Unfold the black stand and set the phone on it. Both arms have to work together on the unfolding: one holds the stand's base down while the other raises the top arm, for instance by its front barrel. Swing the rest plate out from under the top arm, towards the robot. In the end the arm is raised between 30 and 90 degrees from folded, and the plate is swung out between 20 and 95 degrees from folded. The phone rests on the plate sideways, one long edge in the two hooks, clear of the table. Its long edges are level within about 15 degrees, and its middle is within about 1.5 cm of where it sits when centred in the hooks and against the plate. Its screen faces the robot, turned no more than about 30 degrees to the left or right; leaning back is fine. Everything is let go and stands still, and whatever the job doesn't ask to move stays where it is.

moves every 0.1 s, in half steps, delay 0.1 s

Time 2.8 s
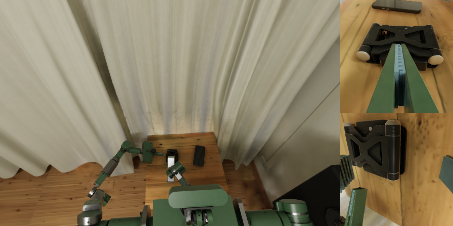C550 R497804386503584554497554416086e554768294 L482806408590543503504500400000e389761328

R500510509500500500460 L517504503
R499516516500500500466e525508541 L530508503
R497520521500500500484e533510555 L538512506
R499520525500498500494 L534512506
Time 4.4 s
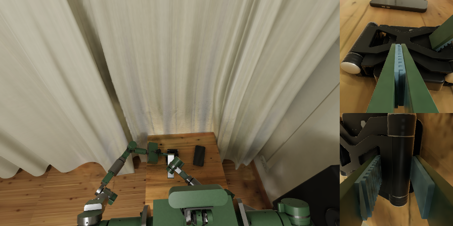C550 R497815396502584554497554416028e564769312 L491812410591542504504500400000e398763331

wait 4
L497506499
L493512499
R500492500496500500490 L496512500
R500484500494500501490e509492531 L497510499
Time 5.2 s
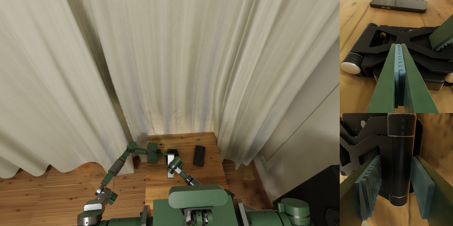C550 R497815396502585553497553415028e564768313 L491812410591541503504500400000e398763331

R499474503489500501490e508484545 L497508499
R502468508487500500490 L496508500
R500466509485500501490 L496508500
R501466511483500502490 L496508500
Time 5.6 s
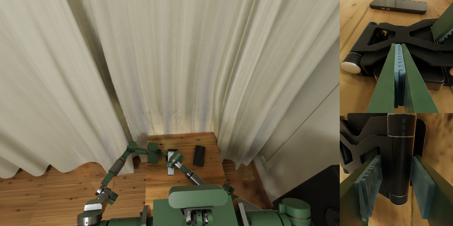C550 R497810396502589545497545411028e564765320 L492811410592540503504499400000e398763331

R502478517491500500522e503476543 L496508500
R502490521500500500522e512484539 L497506499
R502502523502500499518 L496508497
R502512521 L496508500
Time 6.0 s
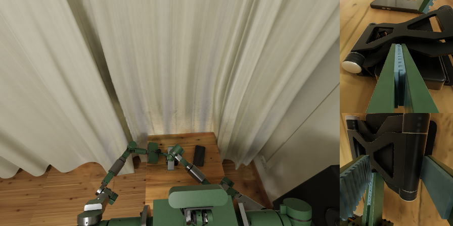C550 R497806399502592540497540408051e564761327 L491812410591540504504500400000e398763331

R502496517 L497506499
R501480511498500501500e510486529 L496506497
R500468513496500502487e508478539 L496508497
R501460520496500500487 L496508497
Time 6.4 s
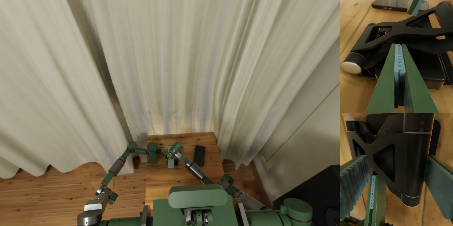C550 R497805401502593537497537407050e564758331 L491812411591540505505500400000e398763331

R501460524496500500489 L496506497
R500462527496500502491 L498506496
R501466533498502501490 L497508495
R501466538498502501492e500462540 L497506495
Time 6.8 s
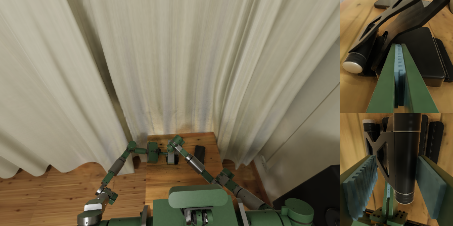C550 R497797406502594534498534406036e563752337 L491812412591541506506501400000e398763331

R501470539496500502493e500460540 L499506494
R503474543496500500495 L499508494
R501480539 L497508495
R501484538497500499500 L497506495
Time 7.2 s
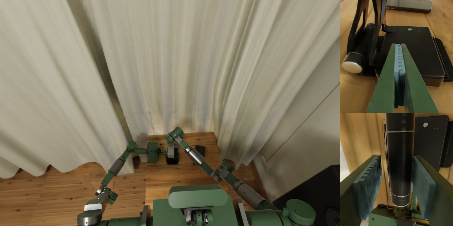C550 R498792414501595531497531405029e562745344 L491812412591541506506501400000e398763331

R501492520498500501470 L499506494
R500496504498500501470 L497508495
R501502493498502501478 L494496496
R499502485500502500478 L492482497
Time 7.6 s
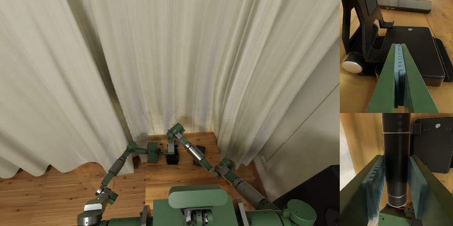C550 R498790417501595530498530405022e561741347 L491812411591541505505501400000e398763331

R499502489500500500478 L485476501501500502500
L479472508503498501500
R498500501500494500490 L470478517512488501500
R496500502500488500490 L463486525520478504500
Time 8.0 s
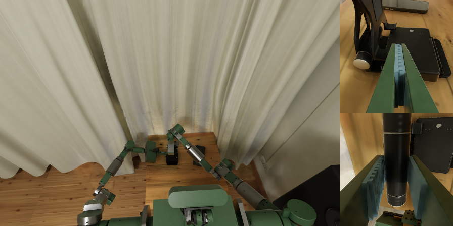C550 R498790416501595530497530405022e562742346 L487808411590543507506503400000e394763329

R496500500500482500490 L468498527517482503500
R493500499500478500490 L478502528512488501500
R496502500500482500490 L493504530504494500500
R498502501500490500490 L502506532
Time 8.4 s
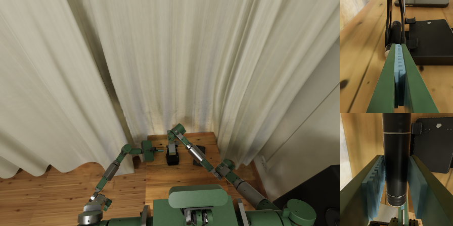C550 R497790416497595530510530405022e563743347 L481808417587543522518513403000e391765323

L506502526
L506498517
L502498508
hold
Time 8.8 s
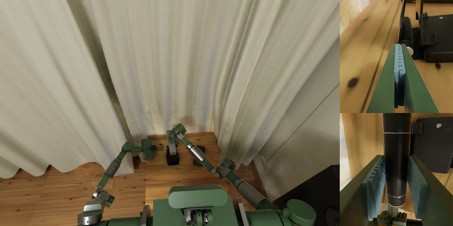C550 R497790416496595530513530405022e564743347 L481809422587543523518514403000e394764327

hold
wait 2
L510498502503498501500
L520498504
L527498505503500501500
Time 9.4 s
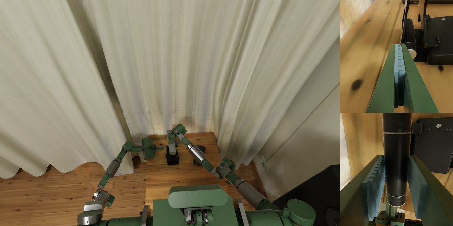C550 R497790416496595530513530405022e564743347 L482808423587543524519515403000e394764327

L529498506
L530498503
L527498500
L517504489494496496500
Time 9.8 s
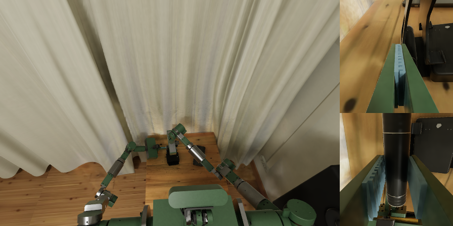C550 R497790416496595530513530405022e564743347 L488808423587543524519516403000e397765327

L507506479486492494500
L505508473477488493500
L503510474472486493500
L503506474471486492500
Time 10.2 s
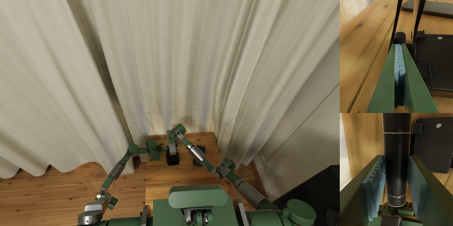C550 R497790416496595530513530405022e564743347 L491809420587542525526502404000e398767324

L504504471471486492500
L504504471471486492500
L504502471470488493500
L504500471470488493500
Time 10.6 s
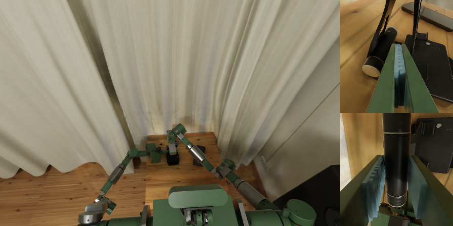C550 R497790416496595530514530406022e564743347 L491809415587542526537479409000e396769319

L504496471471486492500
L504494471471486492500
L502494472471486492500
L503494479479490493500
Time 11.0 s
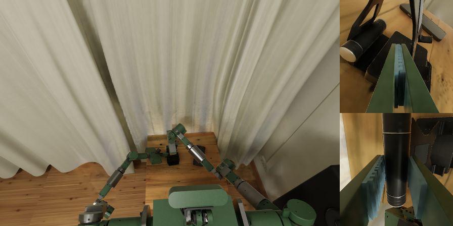C550 R497790416496595530514530406022e564743347 L492808409587542526544457421000e394771315

L503496483484494494500
L496502495493498499500
L487506504
L490502503
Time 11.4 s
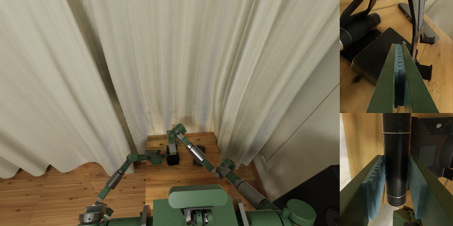C550 R497790416496595530514530406022e564743347 L492808406587542524545449427000e393772313

hold
hold
hold
R500500500500500500526 L478500500507502501514
R500500500500500500526 L455500500512504501506
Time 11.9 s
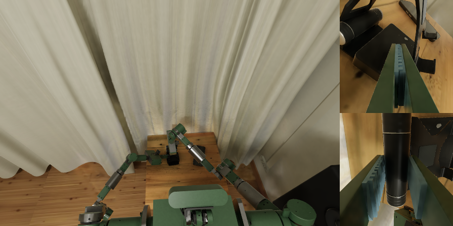C550 R497790416496595530514530406025e564743347 L490808406587542524545450426004e392772313

R500486496500500500523 L459496498520512499514
R500474491500500500506 L469492495530518497516
R522466489499492498516 L471488494531518496525
R542460491498484496515 L470486493530518497520
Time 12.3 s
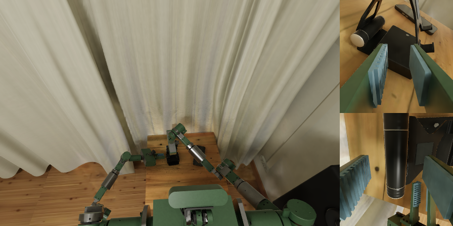C550 R497787415496595530515530406057e566743347 L482806406590537523536465414030e389771311

R581484498493470495522 L468486493531520496525
R614508502489456492518 L468486493531520496520
R605528500488450490505 L470486493530518497524
R587540500488448490500 L471486494530516497518
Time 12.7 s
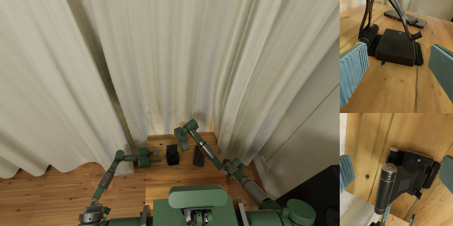C550 R515784415493597523541524412085e579748351 L475804403594530517521486403069e388771311

R580550495488446490500e556526497 L479490497521512498511
R579558493488444488500e551526491 L488494497513508498506
R581562492488446488500 L495496498506504499500
R581562494488446490500
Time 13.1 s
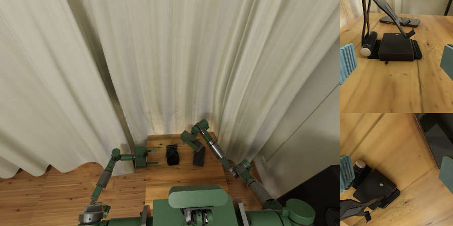C550 R531794414494599512577512437085e592752352 L471803403596526513513500401086e388770312

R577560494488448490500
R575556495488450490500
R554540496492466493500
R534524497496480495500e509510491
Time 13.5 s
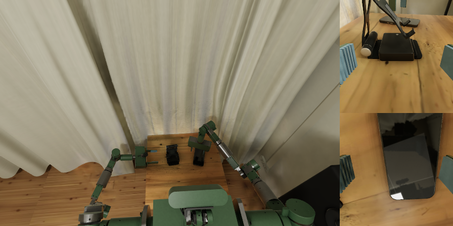C550 R548807412499600501595501470085e603754352 L471803403596526513513500401086e388770312

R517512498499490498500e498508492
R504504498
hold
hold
